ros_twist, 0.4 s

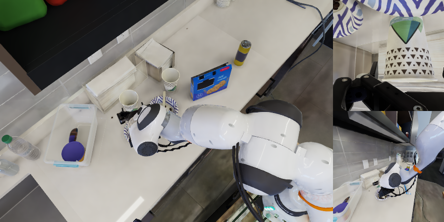R 700 236 98, 78 -28 -57, 35 94 2, 88. Camera 210 430 1043, 35 -28 -89, -64 -77 -1

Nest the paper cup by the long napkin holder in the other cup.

twist: {linear: {x: 0.039, y: -0.017, z: -0.010}, angular: {x: -0.03, y: -0.04, z: -0.03}}
gripper: {position: 0.087}
